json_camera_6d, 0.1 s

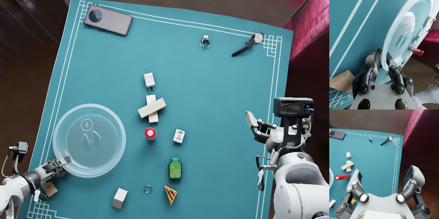R 261 7 691, 2 -69 73, 100 2 0, 121. L -312 164 911, 52 -31 80, 56 -58 -59, 10. Camera 948, 0 -16 -99
{"right": {"position": [0.261, 0.007, 0.691], "rotation": [0.016, -0.728, -0.686, 1.000, 0.023, -0.001], "gripper": 0.121}, "left": {"position": [-0.312, 0.164, 0.911], "rotation": [-0.649, -0.750, 0.125, 0.558, -0.582, -0.591], "gripper": 0.010}}

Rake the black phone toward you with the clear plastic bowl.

{"right": {"position": [0.261, 0.007, 0.691], "rotation": [0.016, -0.728, -0.686, 1.000, 0.023, -0.001], "gripper": 0.121}, "left": {"position": [-0.311, 0.163, 0.902], "rotation": [-0.649, -0.751, 0.125, 0.559, -0.581, -0.592], "gripper": 0.000}}
